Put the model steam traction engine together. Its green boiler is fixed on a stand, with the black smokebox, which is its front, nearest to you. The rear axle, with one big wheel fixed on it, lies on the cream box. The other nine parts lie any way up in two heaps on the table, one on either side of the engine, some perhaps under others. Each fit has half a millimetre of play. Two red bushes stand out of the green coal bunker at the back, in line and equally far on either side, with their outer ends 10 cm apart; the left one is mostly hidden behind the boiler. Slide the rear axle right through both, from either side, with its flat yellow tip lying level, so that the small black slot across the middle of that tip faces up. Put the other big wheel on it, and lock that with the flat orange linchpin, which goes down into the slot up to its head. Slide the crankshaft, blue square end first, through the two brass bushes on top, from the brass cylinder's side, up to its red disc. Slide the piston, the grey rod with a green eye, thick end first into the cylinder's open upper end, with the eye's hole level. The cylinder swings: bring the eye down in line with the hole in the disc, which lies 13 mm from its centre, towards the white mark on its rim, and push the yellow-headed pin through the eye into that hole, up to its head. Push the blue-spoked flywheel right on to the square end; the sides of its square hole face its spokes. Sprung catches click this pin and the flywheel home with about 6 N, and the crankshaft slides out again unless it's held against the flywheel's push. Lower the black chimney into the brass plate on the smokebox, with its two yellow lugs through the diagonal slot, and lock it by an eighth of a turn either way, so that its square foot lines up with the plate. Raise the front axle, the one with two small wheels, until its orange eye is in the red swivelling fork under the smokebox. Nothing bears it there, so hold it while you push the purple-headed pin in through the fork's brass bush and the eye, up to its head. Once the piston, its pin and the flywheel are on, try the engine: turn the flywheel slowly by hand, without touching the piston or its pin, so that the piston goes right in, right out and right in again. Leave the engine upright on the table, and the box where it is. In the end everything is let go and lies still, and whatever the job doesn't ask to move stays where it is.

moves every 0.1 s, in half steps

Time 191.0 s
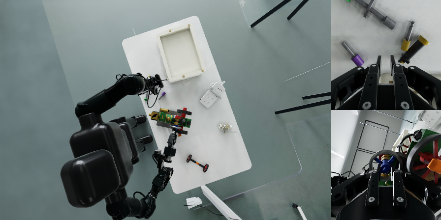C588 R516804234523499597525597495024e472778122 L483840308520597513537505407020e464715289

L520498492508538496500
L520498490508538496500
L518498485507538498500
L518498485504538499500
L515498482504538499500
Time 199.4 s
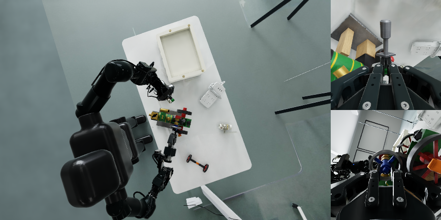C588 R516804234523499597525597495024e472778122 L511806282542585469429510430007e449698300

L540448450488468492493
L537450447486468491493
L535450446486468491493
L535450446488468492493
L536452444488468492493
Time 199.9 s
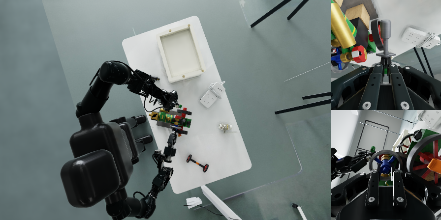C588 R516804234523499597525597495024e472778122 L521793270558578476456505410007e447692297

L534452442488470492493
L530454443488470492493
L529456440488470492493
L511480460493484496493
L494502481e503508503
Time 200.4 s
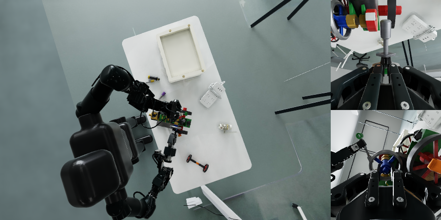C588 R516804234523499597525597495024e472778122 L526785258567573484477500403007e450690292

L488512498e501510509
L490512499498498499493
L490510499
L488512498
L494506498
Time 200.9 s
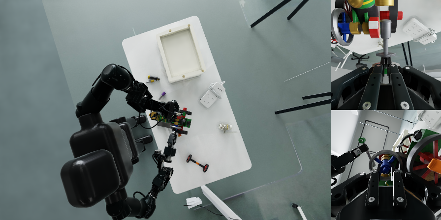C588 R516804234523499597525597495024e472778122 L524787258567572484478499402007e450691293

hold
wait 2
L496506499499500502493
L491510501
L494508500
L493508502499500504493
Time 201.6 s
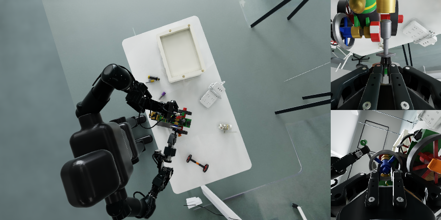C588 R516804234523499597525597495024e472778122 L522789258566573484478499403007e450692293

L493508502
L495506503
L495504503
L495502503
L495504503
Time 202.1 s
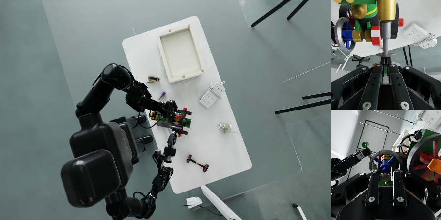C588 R516804234523499597525597495024e472778122 L521790258565574484478498403007e450692294

L495504503
L495504503
L495502503
L495504503
L495504503
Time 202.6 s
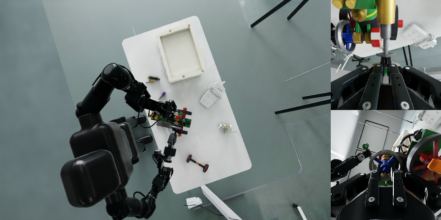C588 R516804234523499597525597495024e472778122 L520790258566574484478498402007e450693294

L491506503
L487510502
L489508503
L489508503
L489508503
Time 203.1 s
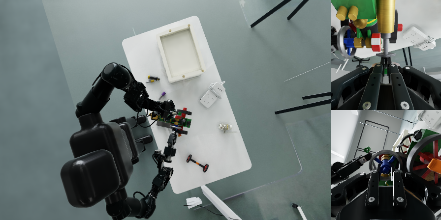C588 R516804234523499597525597495024e472778122 L518792259566574484478498403007e450693295

L489508503
L489508503
L487508502
L489508503
L489508503
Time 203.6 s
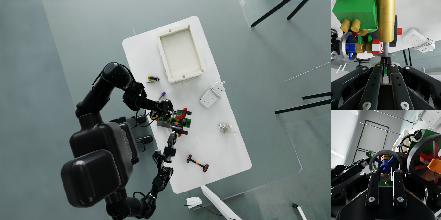C588 R516804234523499597525597495024e472778122 L515794259566574484478498402007e450694296

L487508502
L486508504
L489508503
L489508503
L489508503
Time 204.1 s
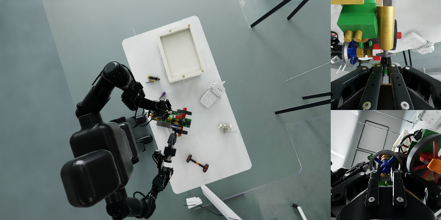C588 R516804234523499597525597495024e472778122 L512796260566574484478498403007e450695296

L491506503
L493506502
L496504501
hold
hold
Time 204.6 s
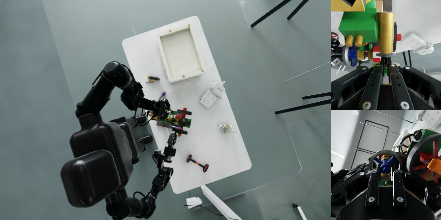C588 R516804234523499597525597495024e472778122 L511797260566574484478498402007e450695296

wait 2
L500504500499500508493
L502506501502500513493
L509502499503500516493
L509506497506502521493
L511508497506502525493
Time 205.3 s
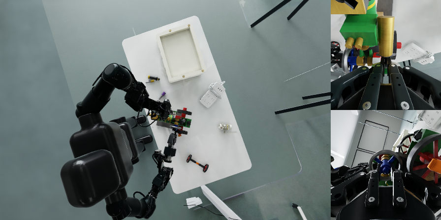C588 R516804234523499597525597495024e472778122 L511800260552584486478497402007e451693294

L511508497506502525493
L509508499506500525493
L509510499506500525493
L509510499507502523493
L507510498505502523493
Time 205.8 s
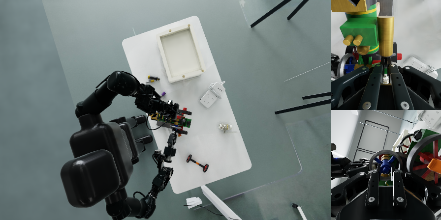C588 R516804234523499597525597495024e472778122 L511803260530595490478497403007e456693287

L507508498504500518493
L506506500504500514493
L506502500502500507493
L506500500
L504498499
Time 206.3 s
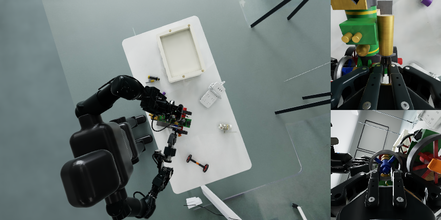C588 R516804234523499597525597495024e472778122 L512804260521597492478497402007e459695283

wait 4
L502498501500500500514
L502500501500500500514
L500500500500500500511
hold
hold
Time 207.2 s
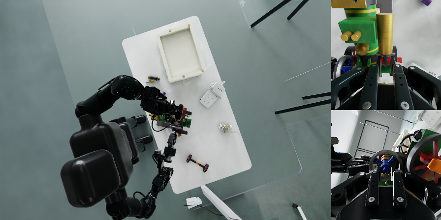C588 R516804234523499597525597495024e472778122 L512804260521597492478497402020e458694283

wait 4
L499470502
L499440504
L487462525500494500500
L470502547500488500500
L456522561501486504500
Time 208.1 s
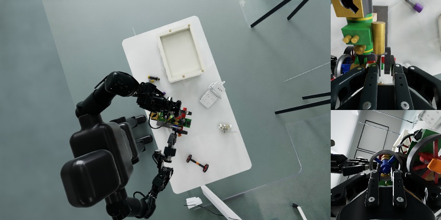C588 R516804234523499597525597495024e472778122 L509798265521598493482497402020e454690286

L473514537499492502500
L477520532499492502500
L469532542499490502500
L461540554501488504500
L471526535499492504500
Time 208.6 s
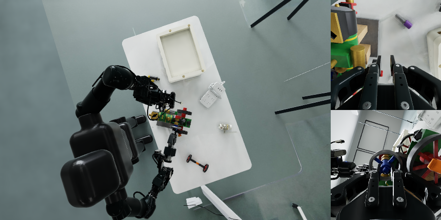C588 R516804234523499597525597495024e472778122 L500805276519598495491497401020e451692293

L473526535499492502500
L468534544499490502500
L459542554501488504500
L474528533499490504500
L472528533499490504500
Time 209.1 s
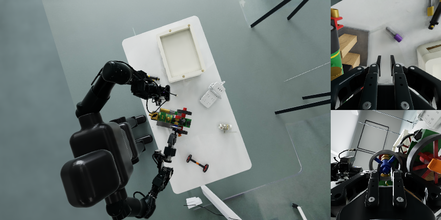C588 R516804234523499597525597495024e472778122 L493813286517598496498496400020e449696299

L468534544499490502500
L459540554501488504500
L472526533499490504500
L476526534499492502500e485520525
L470534545501490503500
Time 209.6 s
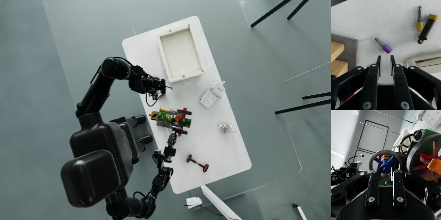C588 R516804234523499597525597495024e472778122 L486820295516599497505496400020e446700304

L461540554501486504500
L473526537499492502500
L473528537499492502500
L468534544499488502500
L459542554501486504500
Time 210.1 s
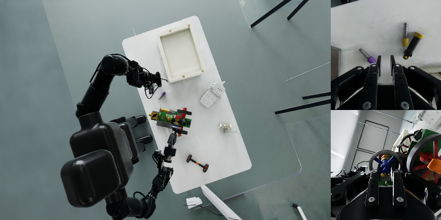C588 R516804234523499597525597495024e472778122 L477829307513599498515496401020e443707309

L473528535501492503500
L476530534501492503500
L476536534499490502500
L471538537501490503500
L477532530501494503500
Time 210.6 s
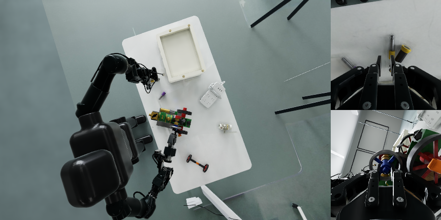C588 R516804234523499597525597495024e472778122 L471837315512599500523497403020e443713311

L483522520
L492522512500498500500
L496522505
L497520501
L498516499499498502500
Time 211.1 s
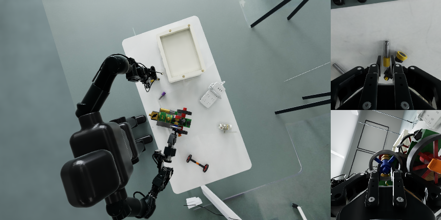C588 R516804234523499597525597495024e472778122 L469842317511599500524497403020e443718312

L499516502
L499516502
L497516501
L500512500
L500506500
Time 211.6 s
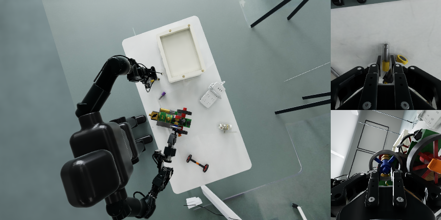C588 R516804234523499597525597495024e472778122 L469846317511599500525497403020e444721312

hold
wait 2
L502506501501498498500
L503512503
L499512502502498501500
L500512500
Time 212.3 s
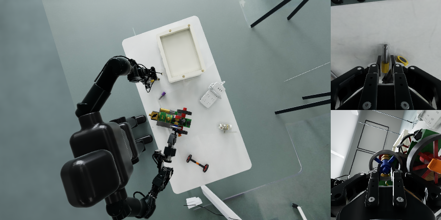C588 R516804234523499597525597495024e472778122 L469848318511599501526498403020e445723311

L502514501
L499512502
L500512500
L500514500
L500512500
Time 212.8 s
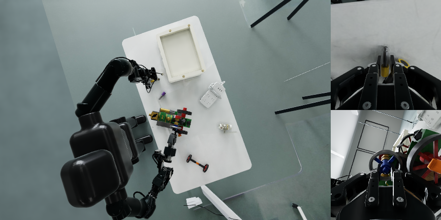C588 R516804234523499597525597495024e472778122 L469851318511599501526498403020e446726311

L500510500
L500508500
L500504500
hold
L501500498501500498480
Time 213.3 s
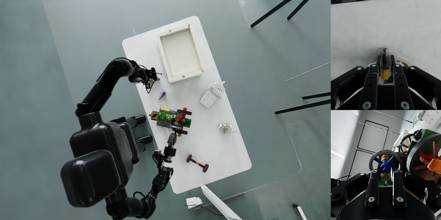C588 R516804234523499597525597495024e472778122 L469852318511599501526498403015e446727311

L501500498501500498480
L498500499500500500491
L499500502500500500493
L499500502500500500493
L499500502500500500493
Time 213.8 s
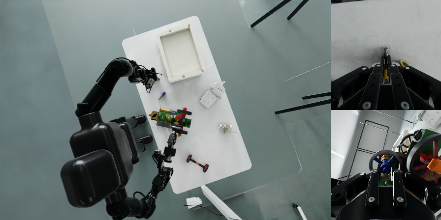C588 R516804234523499597525597495024e472778122 L470852318512599501526498403007e445726311

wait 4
L500474500
L500448500
L482438477
L460440455500498500493
L451468446
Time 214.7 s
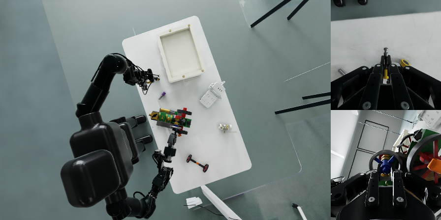C588 R516804234523499597525597495024e472778122 L464841312511599501527498404007e442716313

L464494456498498499493
L468506464
L472506471
L481504481
L491512490
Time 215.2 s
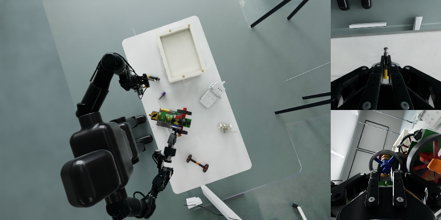C588 R516804234523499597525597495024e472778122 L458841305511599500527497404007e440715313

L497516497
L499518497
L501516498
L501516498
L501514496
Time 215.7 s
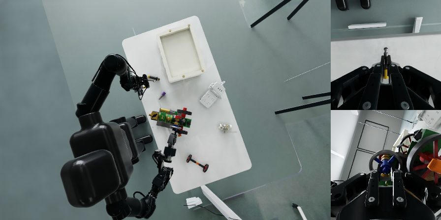C588 R516804234523499597525597495024e472778122 L457845305511599501527498404007e442719313

L499514496
L501508496
L501504498
hold
hold
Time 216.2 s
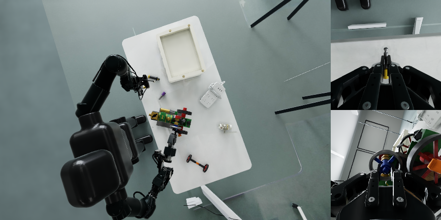C588 R516804234523499597525597495024e472778122 L457847305511599500527497404007e442721313

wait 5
L500504500500498500493
L500510500
L500514500
L501514498
L501514498499500502493
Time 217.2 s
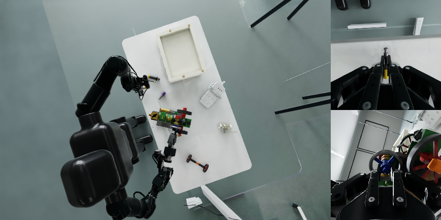C588 R516804234523499597525597495024e472778122 L457850304511599500528497404007e443723313

L500514500
L500510500
L498506499
L498504499
L500504500
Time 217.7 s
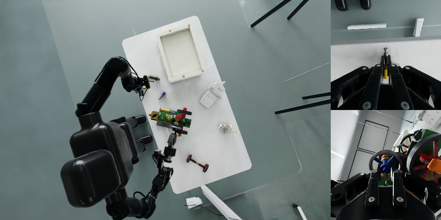C588 R516804234523499597525597495024e472778122 L457852304510599500528497404007e444725312

hold
L500502500
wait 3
L500498500
L500496500
hold
hold
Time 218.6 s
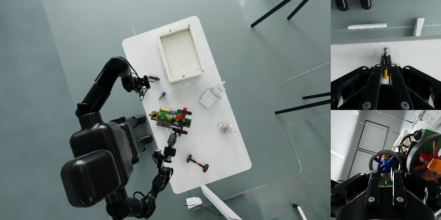C588 R516804234523499597525597495024e472778122 L457852304511599500528497404007e444725312

hold
hold
L497500501500500500514
L497500501500500500514
L500500500500500500511
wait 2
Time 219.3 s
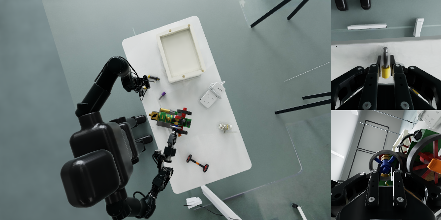C588 R516804234523499597525597495024e472778122 L457852304510599500528497404020e443724312

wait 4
L489480496
L477462494
L495444503
L518432508
L542456514
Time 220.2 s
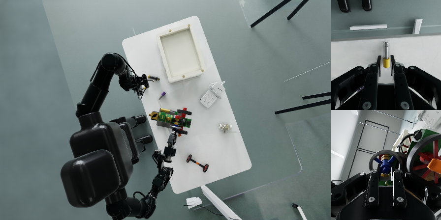C588 R516804234523499597525597495024e472778122 L457841304510600500528497404020e440715313

L544488513
L540502511
L531502508
L517502506502500501500
L506508500502500501511
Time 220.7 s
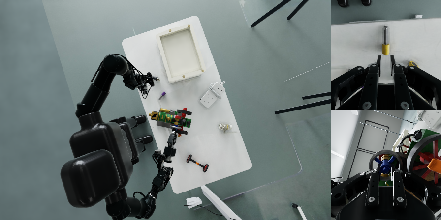C588 R516804234523499597525597495024e472778122 L464840306510599501528498404022e443715312

L500514500500500500511
L500518500500500500507
L500516500
L500516500
L500516500
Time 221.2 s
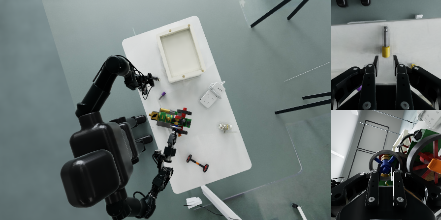C588 R516804234523499597525597495024e472778122 L465844307510599501528498404030e444718311

L500510500
hold
hold
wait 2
L500506500
L500512500501500498500
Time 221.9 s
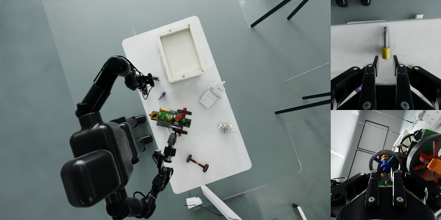C588 R516804234523499597525597495024e472778122 L465846307511599501528498404030e445720311

L498510499
L498510499
L500512500
L501508498
L500510500
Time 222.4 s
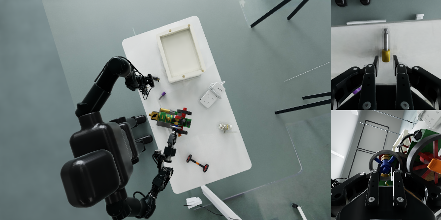C588 R516804234523499597525597495024e472778122 L465848306511599501528498404030e445722311

L500512500
L498510499
L500510500
L502512501
L500508500
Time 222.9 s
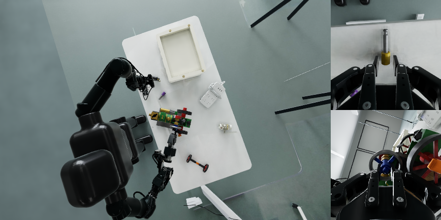C588 R516804234523499597525597495024e472778122 L465851307511599501528498404030e446725311

L498506499
L500506500
L500504500
hold
L500500500500500500470
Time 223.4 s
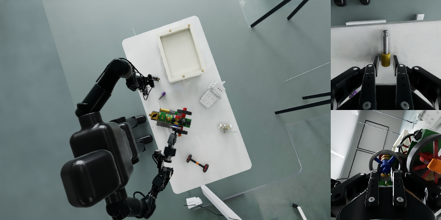C588 R516804234523499597525597495024e472778122 L465852307511599501528498404024e446725310

L500500500500500500470
L500500500500500500482
L500500500500500500484
L500500500500500500484
L500500500500500500484
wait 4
L501472498
L503444499
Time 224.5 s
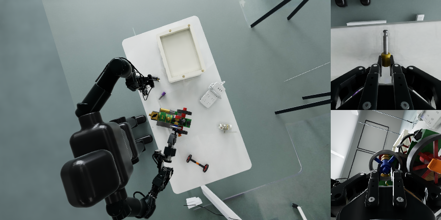C588 R516804234523499597525597495024e472778122 L464850306511599501528498404016e446724311

L525428494494486494490
L547426486489470490490
L562434479487466487490
L569442477485468487490
L572446474485468489490
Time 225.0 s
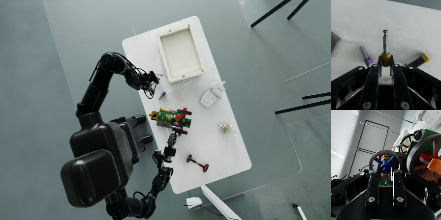C588 R516804234523499597525597495024e472778122 L477833300520598494551484416016e440712312

L574448474487466489490
L576448475487468489490
L574450474487468489490
L574450474485468489490
L573450472485470489490
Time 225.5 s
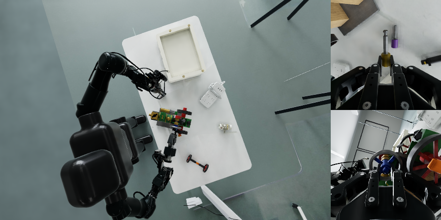C588 R516804234523499597525597495024e472778122 L496820293531594488572468439016e440708311

L574450474487468489490
L575450472487468489490
L573450472487468489490
L573450472487468489490
L562458472489474490490
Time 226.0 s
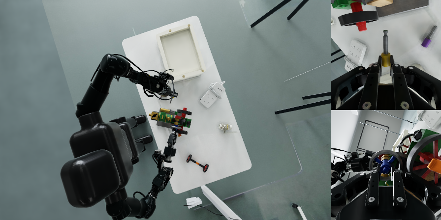C588 R516804234523499597525597495024e472778122 L514808285544589488583455468016e443707309

L546468475492482493490
L532478479493486496490
L527482484495488496490
L516488489497492497490
L509494486
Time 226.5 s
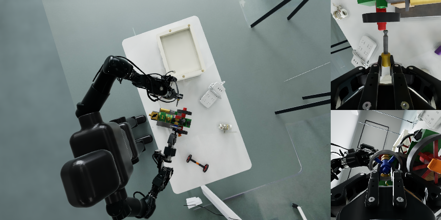C588 R516804234523499597525597495024e472778122 L522803281548587489585451480016e446707307

L504500482
L503500480498500499490
L502500482
L499502483498498499490
L499504483
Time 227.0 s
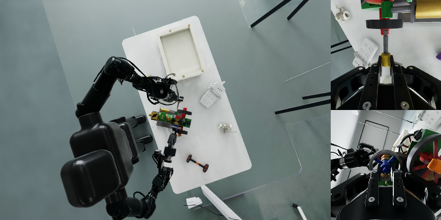C588 R516804234523499597525597495024e472778122 L522803277549586489584450482016e447707306

L499502485500498500490
L499500491
L499500496
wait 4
L499500496
L497502491
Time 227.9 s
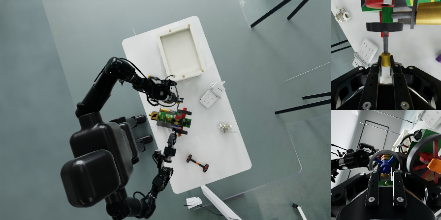C588 R516804234523499597525597495024e472778122 L522804276549586489585450482016e448707305

L496502488498500499490
L494504487
L496504494
L497502497
L497500495
